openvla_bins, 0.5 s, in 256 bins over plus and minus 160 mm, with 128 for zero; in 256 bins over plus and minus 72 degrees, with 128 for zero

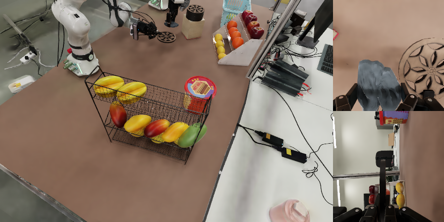R -49 -553 1292, 89 43 -18, -11 57 82, 10. L 33 -634 1306, -11 58 81, -43 71 -56, 75. Camera 871, 6 -58 -81

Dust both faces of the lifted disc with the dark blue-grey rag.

122 116 136 129 126 125 0 128 128 128 128 128 127 103
